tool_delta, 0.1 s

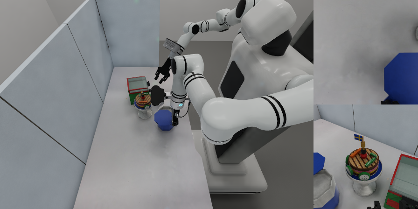R 13 558 652, -55 71 -45, -64 0 77, 37. L 82 577 362, 0 100 0, 0 0 100, 14. Camera 730, 0 77 64, 100 0 0

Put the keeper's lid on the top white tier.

R500500500500500500499 L491527500500500501492
